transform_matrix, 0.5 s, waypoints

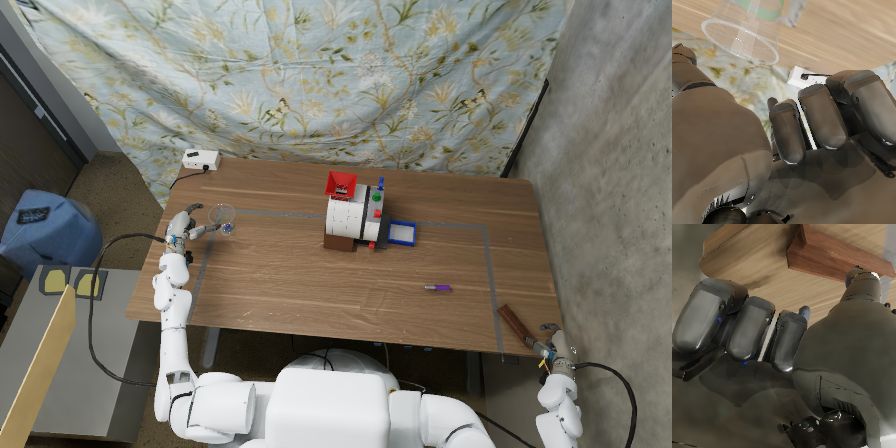R 324 -612 71, 44 25 -86, -50 87 -1, 52, tips -43 -142 236, -38 -206 236, -9 -152 134, 12 -153 130, 32 -157 124. L 637 475 149, 55 -45 -71, 67 74 6, 88, tips -66 121 227, -67 226 227, -23 155 127, -2 156 126, 18 164 119. Camera -106 5 1329, 54 2 -84, 6 -100 1
right matrix: -0.745 -0.500 0.442 0.324 -0.436 0.866 0.245 -0.612 -0.505 -0.010 -0.863 0.071; gripper: 0.052; thumb: -0.043 -0.142 0.236; index: -0.038 -0.206 0.236; middle: -0.009 -0.152 0.134; ring: 0.012 -0.153 0.130; little: 0.032 -0.157 0.124
left matrix: -0.498 0.672 0.547 0.637 0.507 0.738 -0.445 0.475 -0.703 0.056 -0.709 0.149; gripper: 0.088; thumb: -0.066 0.121 0.227; index: -0.067 0.226 0.227; middle: -0.023 0.155 0.127; ring: -0.002 0.156 0.126; little: 0.018 0.164 0.119

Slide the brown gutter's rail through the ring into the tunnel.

right matrix: -0.746 -0.500 0.439 0.324 -0.436 0.866 0.246 -0.613 -0.503 -0.008 -0.864 0.070; gripper: 0.055; thumb: -0.042 -0.143 0.235
left matrix: -0.514 0.660 0.548 0.638 0.488 0.750 -0.447 0.485 -0.706 0.038 -0.707 0.145; gripper: 0.091; middle: -0.023 0.155 0.128
